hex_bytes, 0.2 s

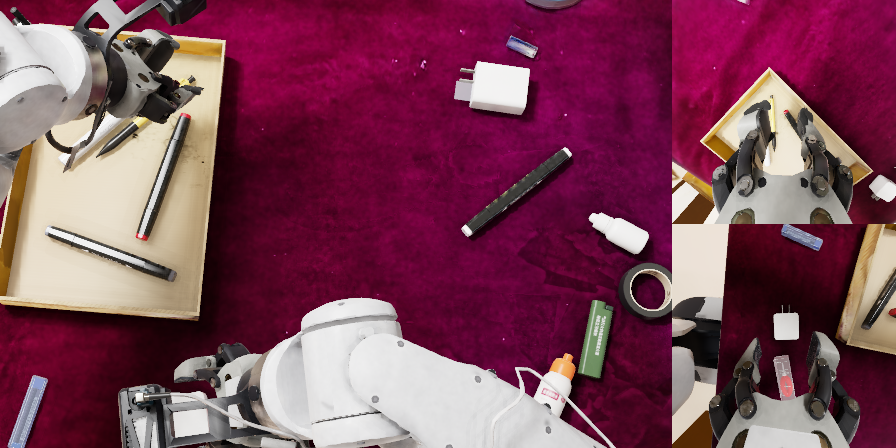R -129 844 25, -60 79 -10, -15 0 99, 66. L -162 811 354, 41 84 36, 66 0 -75, 34. Camera 911, 0 97 24, 100 0 0

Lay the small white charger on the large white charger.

83280387F8107FB7EE72E841830802800800800B57
